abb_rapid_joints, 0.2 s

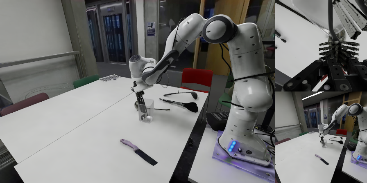R joints 9 18 -6 -115 -36 139 66, 650 -30 209, 22 -41 -89, 61 77 -20, 19. Camera 90 750 657, 54 -73 -41, -81 -58 -5
MoveAbsJ [8.9,18.3,-5.7,-114.6,-35.9,139.4,66.3], vmax, fine, tool0;
g_MoveTo 18.7;

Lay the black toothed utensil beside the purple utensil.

MoveAbsJ [8.7,17.9,-5.4,-114.5,-34.9,138.9,65.3], vmax, fine, tool0;
g_MoveTo 0.4;
